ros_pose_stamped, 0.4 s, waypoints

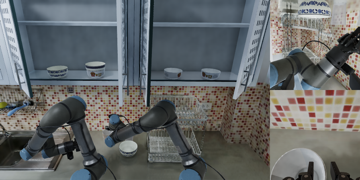R 622 192 123, 67 12 -73, 10 -99 -7, 31. L 376 340 192, 37 -93 5, 93 37 -4, 88. Camera -774 10 1057, 93 -1 -37, -1 -100 0
right_pose: {position: {x: 0.6219, y: 0.1916, z: 0.1234}, orientation: {x: -0.930, y: -0.036, z: -0.363, w: 0.052}}
right_gripper: {position: 0.0308}
left_pose: {position: {x: 0.3759, y: 0.3397, z: 0.1916}, orientation: {x: 0.374, y: 0.579, z: -0.418, w: 0.592}}
left_gripper: {position: 0.0876}

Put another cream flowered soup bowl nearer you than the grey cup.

right_pose: {position: {x: 0.5638, y: 0.1570, z: 0.2602}, orientation: {x: -0.910, y: 0.052, z: -0.382, w: 0.150}}
right_gripper: {position: 0.0310}
left_pose: {position: {x: 0.3759, y: 0.3396, z: 0.1918}, orientation: {x: 0.373, y: 0.579, z: -0.419, w: 0.592}}
